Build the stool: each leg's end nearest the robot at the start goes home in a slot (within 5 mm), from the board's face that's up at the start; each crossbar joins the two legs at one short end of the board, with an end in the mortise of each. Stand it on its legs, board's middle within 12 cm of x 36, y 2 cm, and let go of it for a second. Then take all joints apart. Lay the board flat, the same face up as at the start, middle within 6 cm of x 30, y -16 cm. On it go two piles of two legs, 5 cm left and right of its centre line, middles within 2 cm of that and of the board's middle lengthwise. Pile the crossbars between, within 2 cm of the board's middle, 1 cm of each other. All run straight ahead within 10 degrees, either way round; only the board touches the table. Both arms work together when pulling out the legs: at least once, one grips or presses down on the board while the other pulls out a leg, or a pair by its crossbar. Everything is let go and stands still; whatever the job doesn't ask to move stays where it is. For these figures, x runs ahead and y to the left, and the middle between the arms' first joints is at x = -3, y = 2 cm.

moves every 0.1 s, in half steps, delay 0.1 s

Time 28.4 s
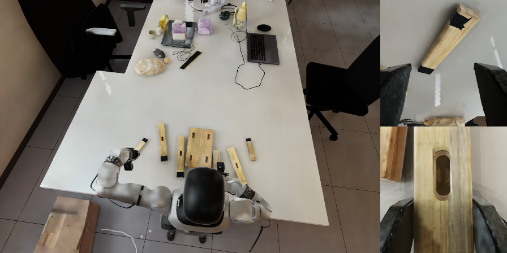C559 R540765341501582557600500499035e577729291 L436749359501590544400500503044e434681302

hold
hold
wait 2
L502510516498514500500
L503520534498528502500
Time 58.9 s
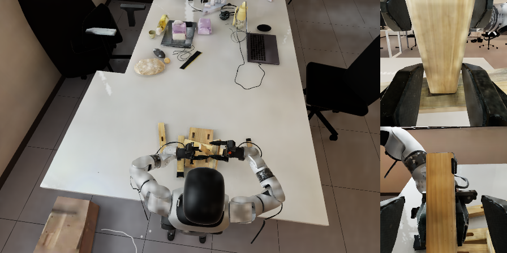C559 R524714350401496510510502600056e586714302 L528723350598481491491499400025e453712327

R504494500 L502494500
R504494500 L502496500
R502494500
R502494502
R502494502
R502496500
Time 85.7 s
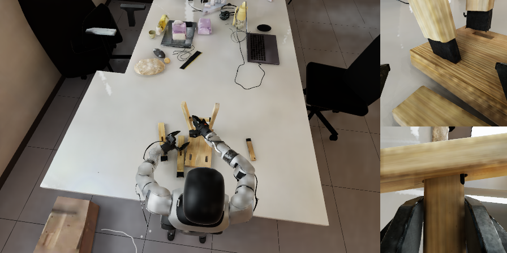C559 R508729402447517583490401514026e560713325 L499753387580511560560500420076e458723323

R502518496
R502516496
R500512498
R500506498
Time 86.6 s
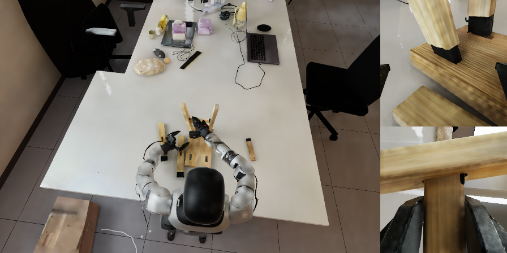C559 R508731401447519583489402515026e559714325 L499753387580511560560500420076e458723323

R515500505497516492490
R515498505500512496490
R512496503500508500490
R512498503500506504490
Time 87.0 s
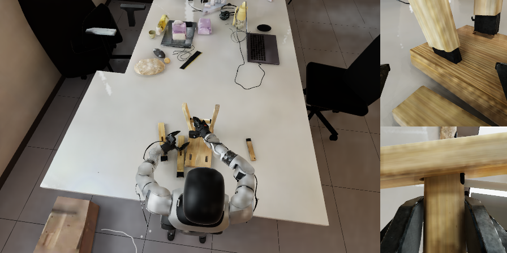C559 R509731401453522586488402518026e560714325 L499753387580511560560500420076e458723323

R512498503501504506490
R512496503503504506490
R510494503503502508490
R510494503503502508490
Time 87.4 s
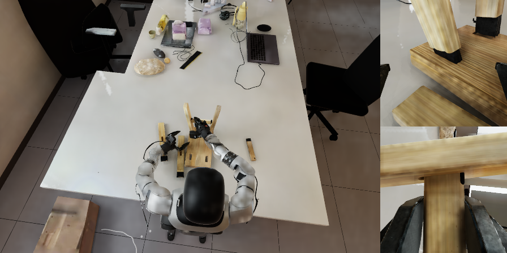C559 R511732401454520586490402518026e560715324 L499753387580511560560500420076e458723323

R512494503501502508490
R512494503501504508490
R510494503501504508490
R510496503501504508490
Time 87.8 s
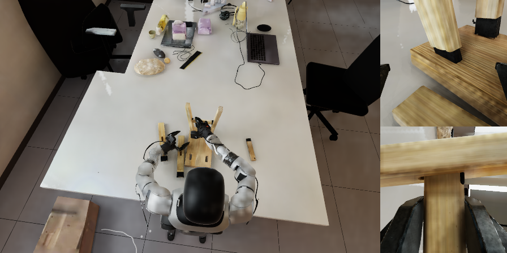C559 R512731401454518587493402517026e561715324 L499753387580511560560500420076e458723323

R510496503501502508490
R510498503501502510490
R510498501501502510490
R512500501501504508490
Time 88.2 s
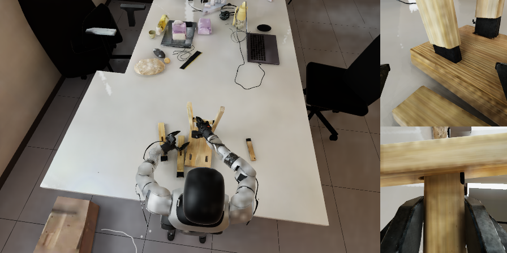C559 R513730402454515587497401515026e561716323 L499753387580511560560500420076e458723323

R510502501501502508490
R508502501499502506490
R508504501
R506504501
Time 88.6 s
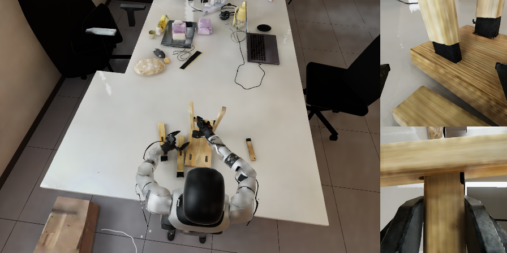C559 R514730402454513588500401514026e562716323 L499753387580511560560500420076e458723323

R506504499
R504506500
R504506500
R504506500
R502506500
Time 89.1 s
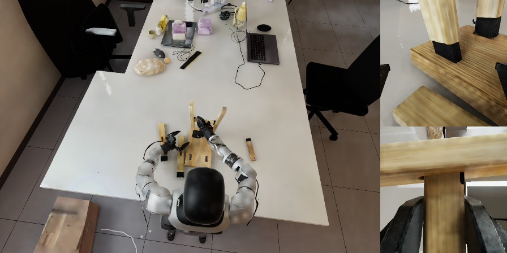C559 R514730402454513588501401515026e562716323 L499753387580511560560500420076e458723323

R500500500500500500490
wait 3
R496500500498500496490
R492500503497498494490
R488502503497498492490
R486500503499496494490
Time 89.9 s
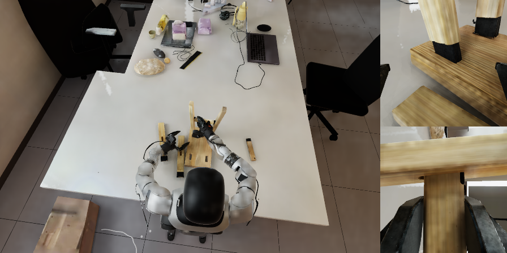C559 R514730402454514588500401516026e562716323 L499753387580511560560500420076e458723323

R490500501
R492498501
R494498501
R494496501
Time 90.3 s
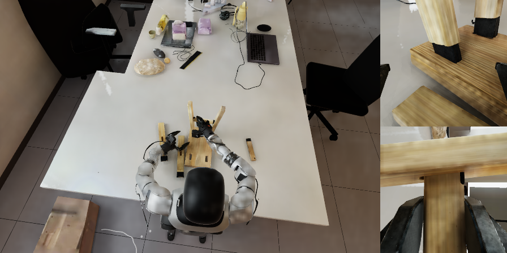C559 R513730402454515587498401517026e561716324 L499753387580511560560500420076e458723323

R494496499
R496496498
R494496499
R496496498
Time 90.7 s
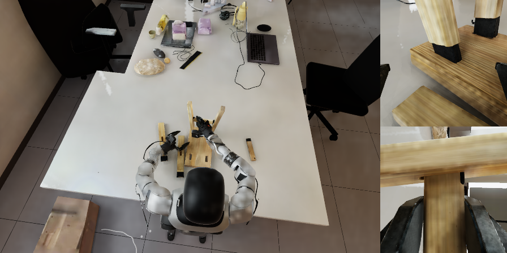C559 R513731402453516587498401517026e561715324 L499753387580511560560500420076e458723323

R498496500
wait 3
R500498500
R502498498502496500490
R500500500504492500490
R500500502504488500490
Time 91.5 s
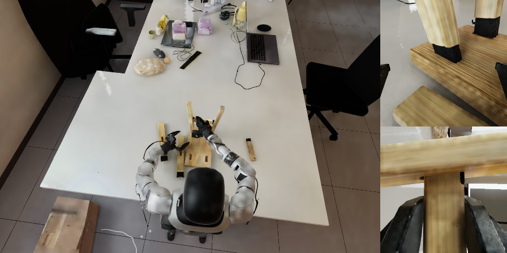C559 R512731402452516586497401517026e561715324 L499753387580511560560500420076e458723323

R500500502502492500490
hold
R504496502
R504496504
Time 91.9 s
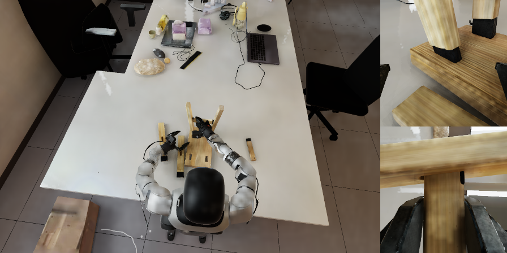C559 R512731402448516584495401516026e561715324 L499753387580511560560500420076e458723323

R504496504
R504496504
R504496502
R502496502
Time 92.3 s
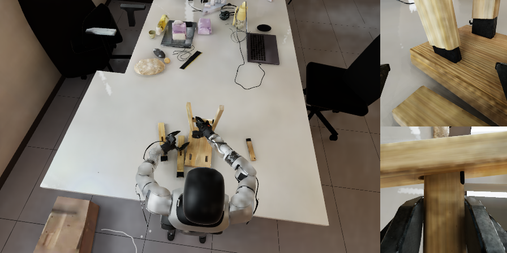C559 R512731402448516584495401515026e561715324 L499753387580511560560500420076e458723323

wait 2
R502500500
R504504500502500502490
R504506498500500504490
R506512497500500504490
R506514495498500504490
R506516495499502506490
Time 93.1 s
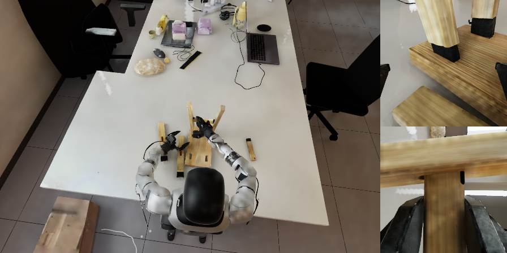C559 R513731402448513584498401514026e562715324 L499753387580511560560500420076e458723323

R504514496
R502512498
R500510498
R500508498
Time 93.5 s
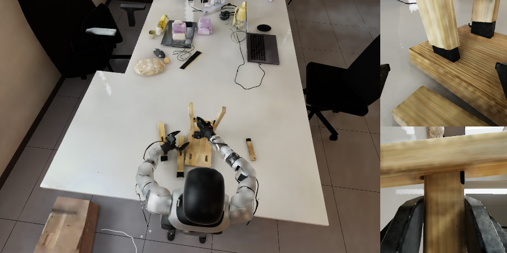C559 R513731402449511585500401513026e562716323 L499753387580511560560500420076e458723323

R500508496
R500508496
R498508496
R498504498
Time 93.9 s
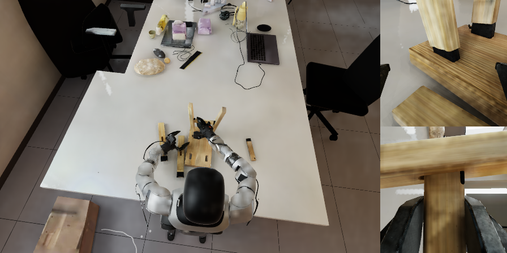C559 R513732401449511585500401514026e562716323 L499753387580511560560500420076e458723323

R500504500
hold
hold
hold
hold
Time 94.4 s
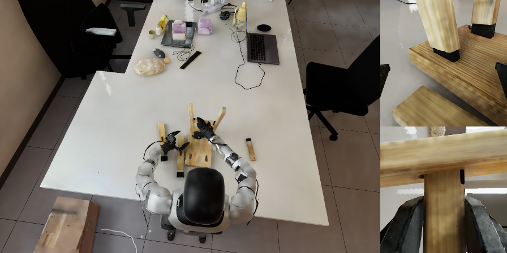C559 R514732402449512585500401514026e561716323 L499753387580511560560500420076e458723323

R494504505496500500490
R491506509
R493510509496500500490
R494512505496500502490
R500520500494500499490
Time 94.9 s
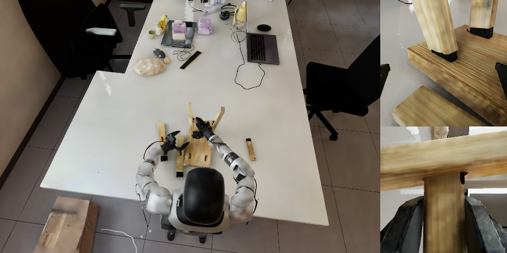C559 R512734403449513585501401516026e560716324 L499753387580511560560500420076e458723323

R502530496492500497490
R503540492487500493490
R505550487483500492490
R505558485481500490490
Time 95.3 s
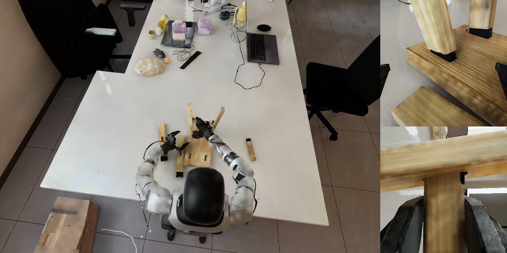C559 R512734403448513585502401516026e559716324 L499753387580511560560500420076e458723323

R506566483479500488490
R510574481476500486490
R510582479472500487490
R510592477470500485490
R511600475466500483490
R515610470464500482490
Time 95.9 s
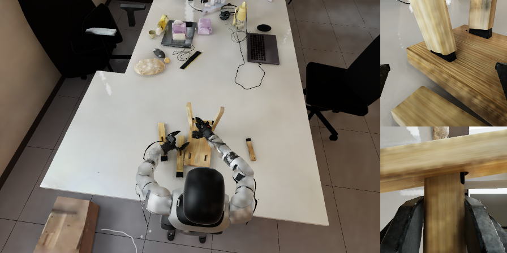C559 R512734403448514584501401517026e559716324 L499753387580511560560500420076e458723323

R515618466462500482490
R514614462464500482490
R516614458464502482490
R514610456464502486490
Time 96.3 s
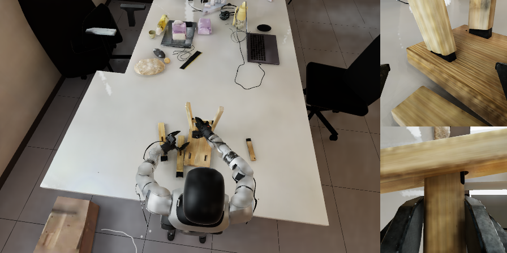C559 R512734403448514584501401517026e559716324 L499753387580511560560500420076e458723323

R512606457465502490490
R512602463465502494490
R511600469465502496490
R509594475469500495490
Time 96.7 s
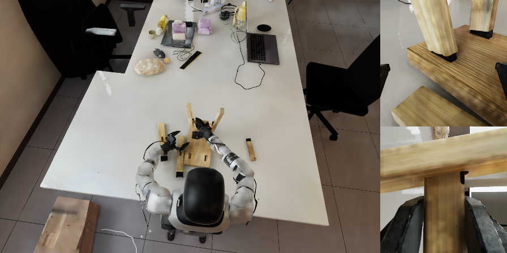C559 R512734402449514585503402517026e559716324 L499753387580511560560500420076e458723323

R512590483471502495490
R511572485477502494490
R509554487483502492490
R505536489489500493490
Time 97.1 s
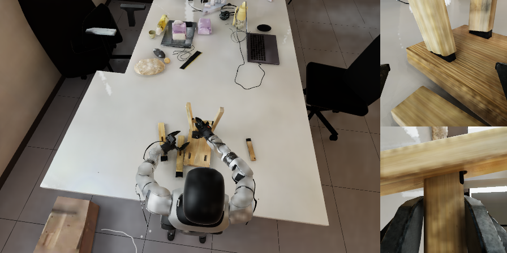C559 R512734403448512585505402517026e558716324 L499753387580511560560500420076e458723323

R503524494495500492490
R504510498499500494490
R502496502505500493490
R500498500503500494490
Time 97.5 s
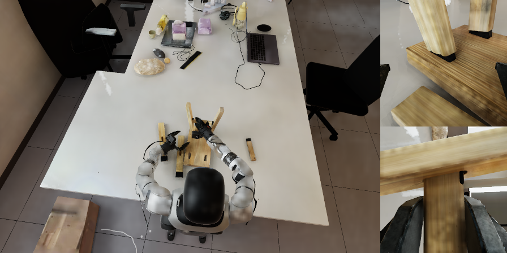C559 R512734403449513585504402517026e559716324 L499753387580511560560500420076e458723323

hold
hold
hold
R502504500
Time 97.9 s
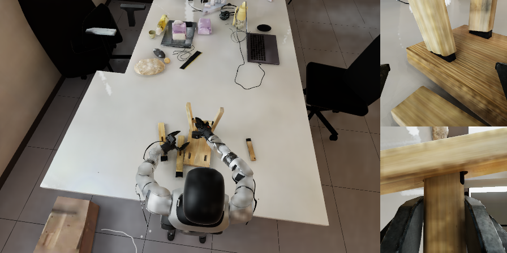C559 R512734403449513585503401517026e559716324 L499753387580511560560500420076e458723323

R502504500
hold
hold
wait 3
R502502498500500500516 L497484510498494502460
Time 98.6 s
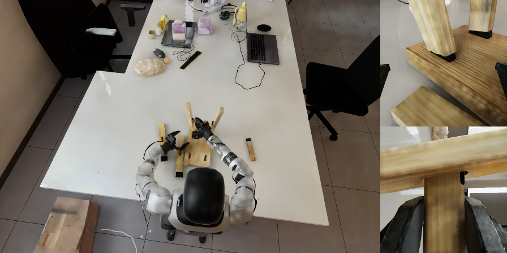C559 R512734403449513585502401516026e559716324 L499753387580511560560500420076e458722323

R504500496500500500516 L492468523495488507460
R514498476500500500514 L493458529491486509460
R518488458 L503462526489486507460
R524486439503498506500 L502470522489486507468
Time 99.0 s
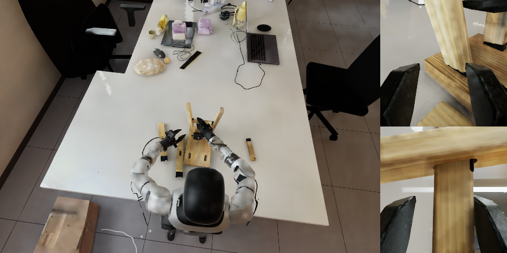C559 R515736401450515585499402517040e562717322 L497746392575515565566501425023e453717324

R536490438503502506500 L496472522489486507486
R531492449503502506500 L498478518492490505500
R536496462505504508500 L500480518494490505500
R547504469505508508500 L502480520494490503500
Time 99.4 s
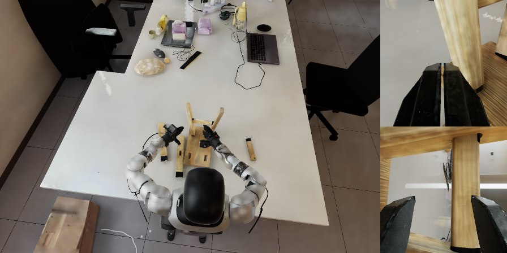C559 R523737390451516586500402518041e573719313 L497742396569522569571501429000e450710325

R556510474505510506500 L500478520494490503500
R559510486507510505500 L504482520496492502500
R562510498507510507500 L508484517496492502500
R553510503505508506500 L506486516498492500500
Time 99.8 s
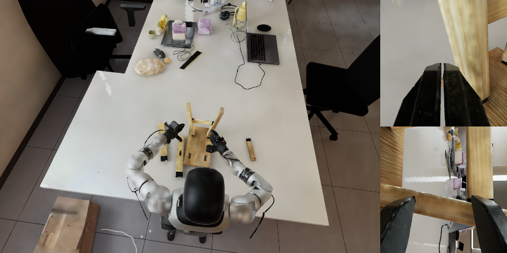C559 R534742387457515589501402517041e577720309 L498739399565525572574502433000e450708327

R543506524503506506500 L517490512
R530502541503504508500 L523492512
R509498545503504508500 L525490509
R486496538503502508500 L521492506
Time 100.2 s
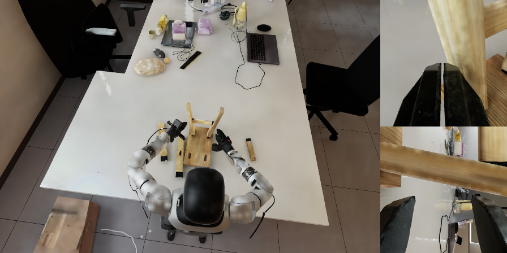C559 R540744391459515590501401517041e577719309 L502738400565525572574500433000e452707328

R455490513501492508500 L537490490500508498500
R435488493501480510500 L560488476499518494500
R424484482503474512500 L567484469501524492500
R421480476503474514500 L579482464501530490500
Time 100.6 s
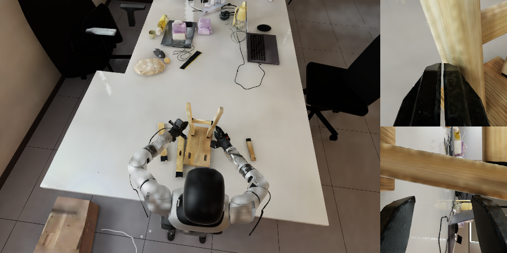C559 R538744395460515590501401516041e574720312 L503738401563526573576501435000e453707329

R415478473504472516500 L594480458501536488500
R437478472502480516500 L593482464501536488500
R459482474504488516500 L597484470501536490500
R475480476504496516500 L604484471499540490500
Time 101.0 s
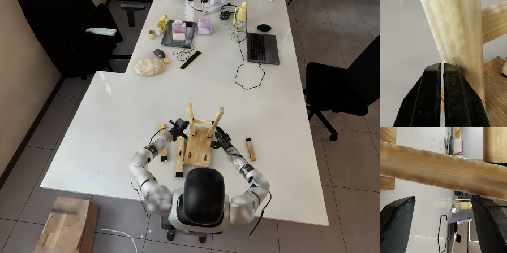C559 R540744394461515591500401516041e575719312 L505738401564526572574501433000e454707330

R486480479503500514500 L608484473499540492500
R482478478504498516500 L611484468501542492500
R482474480506498516500 L619486462501546490500
R468472479506494517500 L620484453501548490500
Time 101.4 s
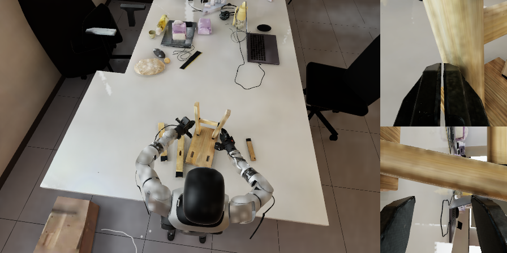C559 R548745391471516595502401517041e578720307 L514738402572527565567501426000e462708333

R456468480508490517500 L615482450499548490500
R444466484508484517500 L611482444499546490500
R434466487510480519500 L607482441499544490500
R451472493508486515500 L574484458501530492500
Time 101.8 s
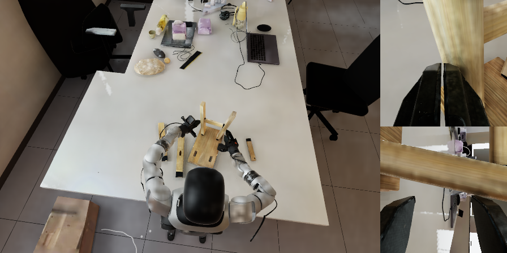C559 R552745389478516596503402517041e580720305 L520738403576527559561500421000e467709335

R472476499507494513500 L548486475501518494500
R470476499507492511500 L546486475501518494500
R484480502507496509500 L531488485499512494500
R498482502507500507500 L514490495500506496500
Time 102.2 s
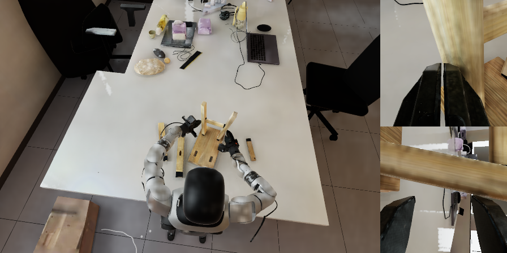C559 R553745389479516596504402517041e580720304 L520738403577527558560500420000e469709335

R506484501507504507500 L506490501502502498500
R514486503505506506500 L497490506502498498500
R514486503505506506500 L497490506
R518492496502504504500 L490490505
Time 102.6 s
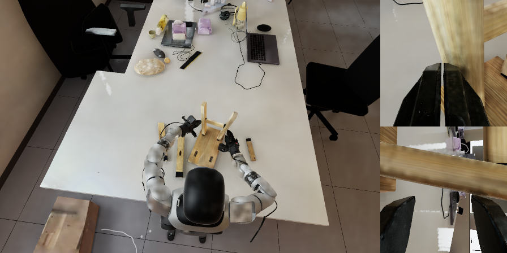C559 R554744389479515597505401516041e580720304 L520738403577527557560500420000e469709335

R517492490502502504500 L484492506
R517492488503502506500 L482492504
R511490489505500506500 L476494504
R511492489505502506500 L476496502
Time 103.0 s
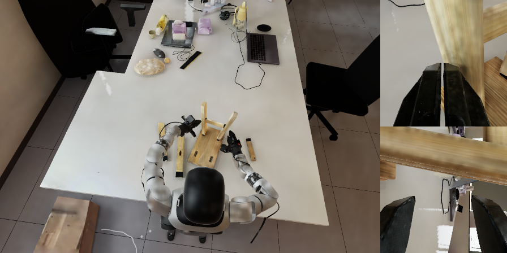C559 R556744388480515597505401516041e582720302 L519738403578526557559501419000e468709335

R513492489505502506500 L480494502
R509492491503500506500 L488494501
R508492495 L490494503
R502492498 L494496503
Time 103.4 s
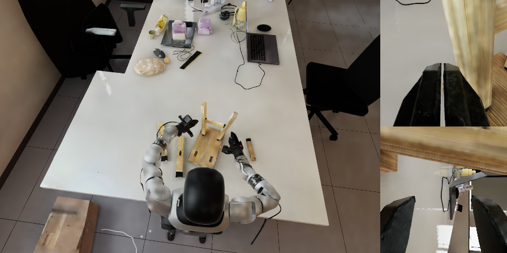C559 R558744386480514597505401516041e583719301 L516738403578526557559501419000e466709335

R502494498503502506500 L494496503
R502494500503502506500 L494496503
R502494500 L494496505
R502496500 L498496502
